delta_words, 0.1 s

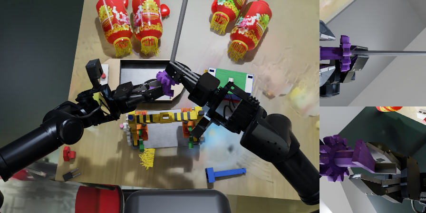R 36 783 295, -80 3 60, -45 -69 -56, 12. L -1 829 255, 94 -28 20, -6 -72 -69, 41. Camera 1162, 0 97 24, 100 0 0

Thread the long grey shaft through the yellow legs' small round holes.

R right 0 close 12 L right 5 up 2 away 1 tipaway 0 open 1
